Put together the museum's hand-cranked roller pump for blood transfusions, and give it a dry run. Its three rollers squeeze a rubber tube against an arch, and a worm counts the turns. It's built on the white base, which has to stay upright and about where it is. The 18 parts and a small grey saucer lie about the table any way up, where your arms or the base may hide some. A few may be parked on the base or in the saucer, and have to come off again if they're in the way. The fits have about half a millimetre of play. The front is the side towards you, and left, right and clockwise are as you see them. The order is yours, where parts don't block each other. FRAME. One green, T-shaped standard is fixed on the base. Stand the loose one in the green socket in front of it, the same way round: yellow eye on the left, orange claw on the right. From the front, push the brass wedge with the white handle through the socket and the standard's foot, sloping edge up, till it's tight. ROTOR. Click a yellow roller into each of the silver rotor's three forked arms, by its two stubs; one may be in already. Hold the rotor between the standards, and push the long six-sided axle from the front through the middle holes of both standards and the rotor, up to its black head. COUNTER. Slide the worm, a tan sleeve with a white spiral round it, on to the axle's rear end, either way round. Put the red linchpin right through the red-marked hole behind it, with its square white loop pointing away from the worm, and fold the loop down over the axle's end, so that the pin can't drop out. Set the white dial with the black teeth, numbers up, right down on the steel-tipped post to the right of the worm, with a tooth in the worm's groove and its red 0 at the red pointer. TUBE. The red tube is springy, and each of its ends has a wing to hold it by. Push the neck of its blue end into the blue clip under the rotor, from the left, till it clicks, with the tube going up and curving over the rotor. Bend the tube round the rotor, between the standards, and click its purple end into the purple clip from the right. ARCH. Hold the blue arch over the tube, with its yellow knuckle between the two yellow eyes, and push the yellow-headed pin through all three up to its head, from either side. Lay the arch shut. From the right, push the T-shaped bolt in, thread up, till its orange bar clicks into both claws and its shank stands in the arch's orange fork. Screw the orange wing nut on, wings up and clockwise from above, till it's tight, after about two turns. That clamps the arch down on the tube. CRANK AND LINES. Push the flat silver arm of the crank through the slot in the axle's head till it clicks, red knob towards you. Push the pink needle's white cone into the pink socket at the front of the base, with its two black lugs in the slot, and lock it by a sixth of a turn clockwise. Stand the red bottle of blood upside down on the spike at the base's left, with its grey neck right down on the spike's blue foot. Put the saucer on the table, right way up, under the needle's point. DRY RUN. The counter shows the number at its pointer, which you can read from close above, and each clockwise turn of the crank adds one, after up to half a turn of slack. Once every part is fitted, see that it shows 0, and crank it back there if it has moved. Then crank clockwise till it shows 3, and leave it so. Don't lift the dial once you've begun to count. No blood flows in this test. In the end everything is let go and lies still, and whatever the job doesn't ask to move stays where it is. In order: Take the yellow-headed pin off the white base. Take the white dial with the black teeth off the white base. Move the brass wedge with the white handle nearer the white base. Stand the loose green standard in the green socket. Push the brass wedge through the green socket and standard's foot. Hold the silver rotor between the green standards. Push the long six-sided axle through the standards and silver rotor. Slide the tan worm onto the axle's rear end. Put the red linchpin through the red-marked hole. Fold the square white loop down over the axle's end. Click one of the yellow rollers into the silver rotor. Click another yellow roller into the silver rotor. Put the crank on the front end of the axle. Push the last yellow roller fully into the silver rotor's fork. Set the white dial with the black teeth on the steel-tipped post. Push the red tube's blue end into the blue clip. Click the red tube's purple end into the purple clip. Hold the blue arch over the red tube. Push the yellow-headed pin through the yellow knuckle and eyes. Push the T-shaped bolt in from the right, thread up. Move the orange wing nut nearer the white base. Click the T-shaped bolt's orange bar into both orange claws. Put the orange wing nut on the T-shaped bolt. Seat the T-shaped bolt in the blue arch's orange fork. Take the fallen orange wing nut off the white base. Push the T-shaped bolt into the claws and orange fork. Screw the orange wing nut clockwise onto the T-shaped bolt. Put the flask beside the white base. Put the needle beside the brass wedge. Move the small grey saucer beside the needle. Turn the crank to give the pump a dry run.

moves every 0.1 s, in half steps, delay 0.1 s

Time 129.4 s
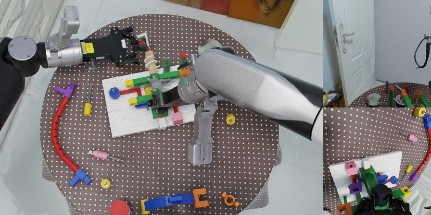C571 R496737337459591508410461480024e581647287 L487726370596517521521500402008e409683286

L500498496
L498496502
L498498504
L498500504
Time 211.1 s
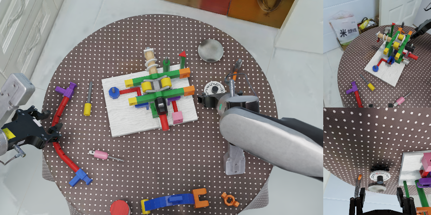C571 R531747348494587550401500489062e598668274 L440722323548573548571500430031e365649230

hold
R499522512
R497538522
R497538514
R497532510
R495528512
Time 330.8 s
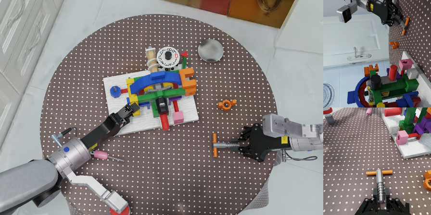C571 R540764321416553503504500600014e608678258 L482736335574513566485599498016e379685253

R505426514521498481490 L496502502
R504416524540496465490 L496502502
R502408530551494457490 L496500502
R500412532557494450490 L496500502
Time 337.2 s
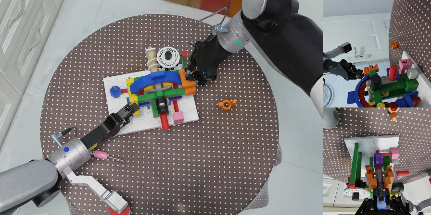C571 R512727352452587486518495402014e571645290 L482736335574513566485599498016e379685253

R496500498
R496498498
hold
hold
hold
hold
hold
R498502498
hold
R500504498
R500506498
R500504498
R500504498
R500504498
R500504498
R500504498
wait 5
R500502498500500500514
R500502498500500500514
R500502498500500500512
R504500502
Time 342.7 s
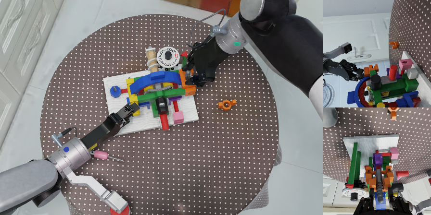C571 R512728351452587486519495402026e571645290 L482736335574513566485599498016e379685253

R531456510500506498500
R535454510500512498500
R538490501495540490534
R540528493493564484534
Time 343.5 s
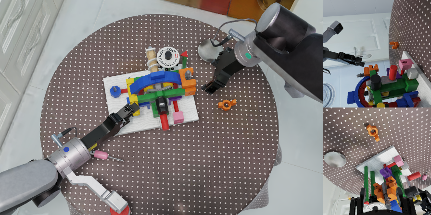C571 R525729351464593507457490410060e585639283 L482736335574513566485599498016e379685253

R539552477489572485500
R537554478489572485500
R539556477489574483500e498520504
R542560475489578481500e485504511
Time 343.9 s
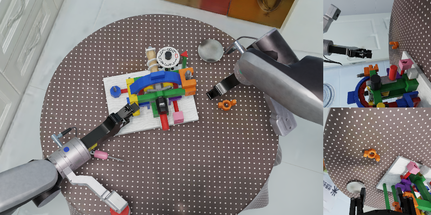C571 R532738348480597516418493443060e590646281 L482736335574513566485599498016e379685253

R541550479491566481500
R533538482491550485500
R513518491495522492500
R506508500
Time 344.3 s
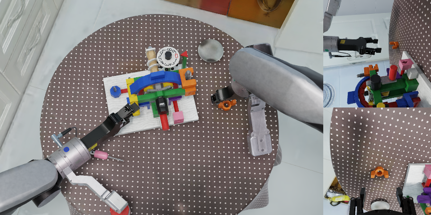C571 R538746345496599515402499479060e588646283 L482736335574513566485599498016e379685253

hold
hold
hold
hold
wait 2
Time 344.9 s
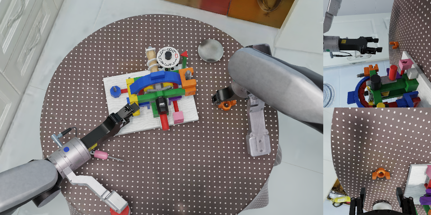C571 R538747345497599515402500480060e587646283 L482736335574513566485599498016e379685253

hold
R496522502
R496540504
R496540500
R498532502
R498528504
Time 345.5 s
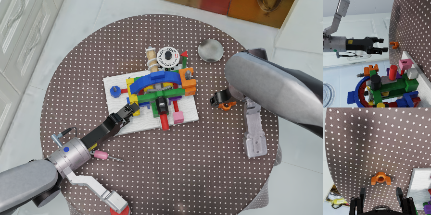C571 R538752346497599515402500481060e586650284 L482736335574513566485599498016e379685253

R498526502
R498520500
R498516500
R500514500
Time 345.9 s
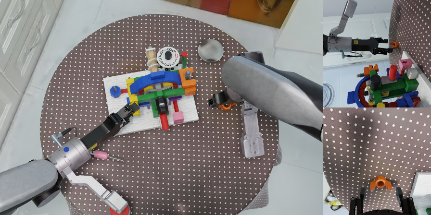C571 R538757347497599515402500481060e584653285 L482736335574513566485599498016e379685253

R500514500
R500516502
R500516502
R500510500
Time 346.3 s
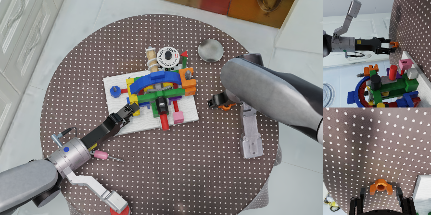C571 R538760347497599515402500481060e583654286 L482736335574513566485599497016e379685253

R500504500500498500460
R500500500500498500460
R500500498500500500460
R500500498500500500460
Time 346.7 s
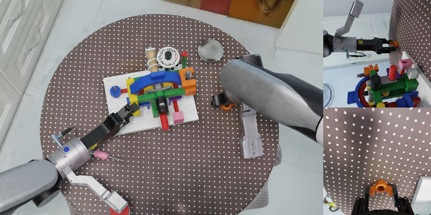C571 R538761347497599515402500480043e583655286 L482736335574513566485599497016e379685253

R500500498500500500460
R500500498498500500460
hold
hold
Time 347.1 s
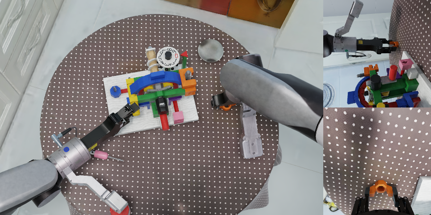C571 R538761347497599515402500480043e583655286 L482736335574513566485599497016e379685253

hold
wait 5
R498474500
R498446500
R489404511504484500490
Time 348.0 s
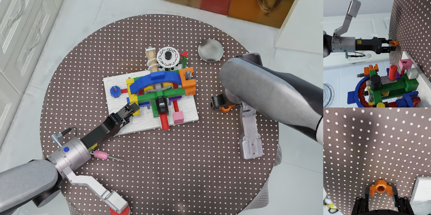C571 R537759346497599513402500480043e583653286 L482736335574513566485599497016e379685253

R477380514504468500490
R461366519504456500490
R455366521504448500490
R441374520502438500490
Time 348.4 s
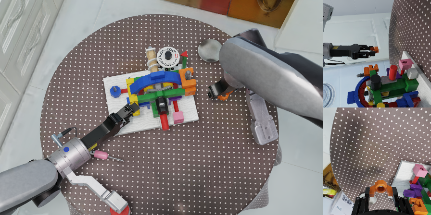C571 R532736347494599512411500455043e583643285 L482736335574513566485599497016e379685253

R435386520502432502490
R429416519502424500490
R427434517502410496490e398416509
R435460512500414494490e398432509
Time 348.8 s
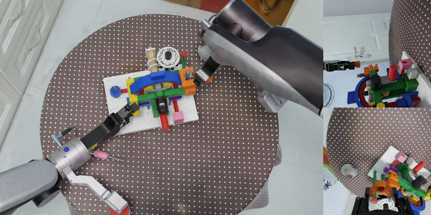C571 R520720350487599510435499424043e576635286 L482736335574513566485599497016e379685253

R450476507499422490490e408454508
R472486500497452492490e442476506
R484490501500486498490
R504498506
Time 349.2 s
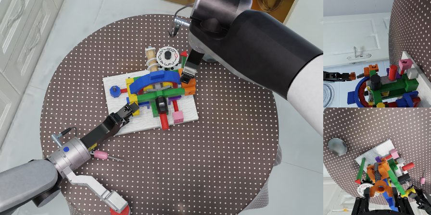C571 R511717351487599504468499405043e563627287 L482736335574513566485599498016e379685253

R502498504
R502498504
R502498504
R502498504
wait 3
R500500504
R498500506502498500490
R498508504
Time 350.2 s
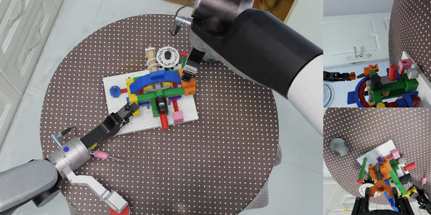C571 R512716352487599504468500405043e563628287 L482736335574513566485599498016e379685253

R498514498
R498518498
R498516498
R498516498
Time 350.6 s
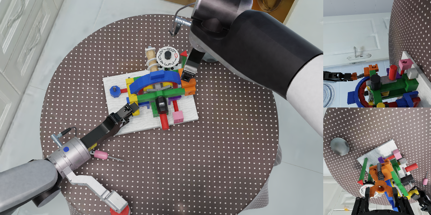C571 R511718352487599505469500405043e563628288 L482736335574513566485599498016e379685253

R500500500
R500500500
hold
hold
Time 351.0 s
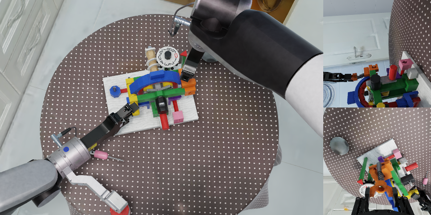C571 R511718353487599505469500405043e563629288 L482736335574513566485599498016e379685253

hold
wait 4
R500496500
R500492500
R504482502
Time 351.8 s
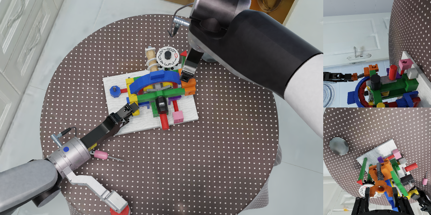C571 R511718352487599504469500405043e563628288 L482736335574513566485599498016e379685253

R510476503
R528476500502522502490e535494490
R546480497502544502490e555496486
R553506488500560502490
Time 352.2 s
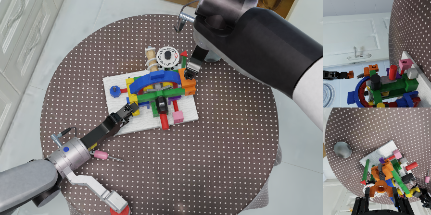C571 R515715352488599506458501409043e566628287 L482736335574513566485599498016e379685253

R557532486500568502490
R557572478496566502490
R563598478496570502490
R565624476496572500490e522518497
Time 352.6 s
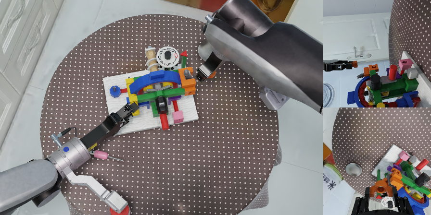C571 R524721351490599512426500433043e578634285 L482736335574513566485599498016e379685253

R571642475496572496490e512524501
R569644477496562494490
R551630479496544496490
R525596488498526500490
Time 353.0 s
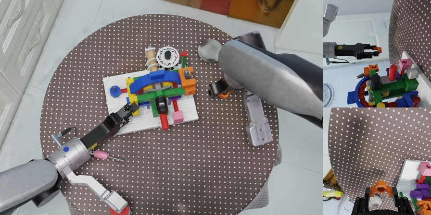C571 R535746348496599514404500471043e580641286 L482736335574513566485599498016e379685253

R513576491498512500490e504556504
R502548496e502544502
R500532496
R502512502
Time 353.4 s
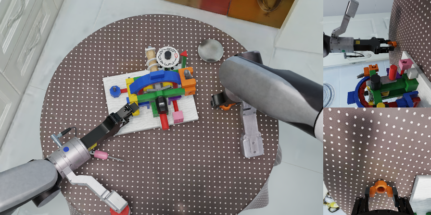C571 R537759346497599513402500479043e581650287 L482736335574513566485599498016e379685253

R498504502
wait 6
R500504500
R500508500
R500510500
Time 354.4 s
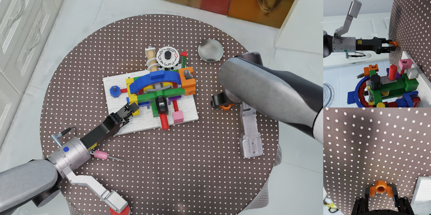C571 R537761347497599514402500480043e580652287 L482736335574513566485599498016e379685253

R500510500
R500500500
R500500500
hold
